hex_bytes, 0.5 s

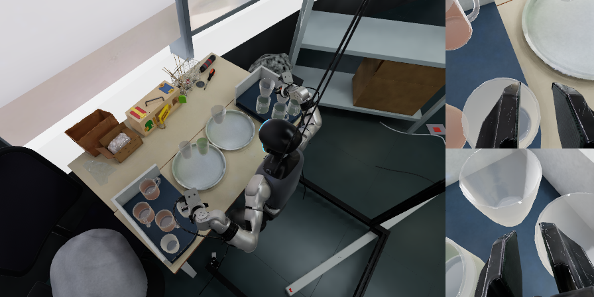R 294 991 977, -28 60 75, 87 -18 46, 18. L -137 980 365, -39 58 71, 90 7 44, 21. Camera 1164, 0 85 52, 100 0 0

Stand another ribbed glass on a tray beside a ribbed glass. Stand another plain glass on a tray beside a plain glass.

7F98098028037F5810C4D7FC8017FE800800800BC5
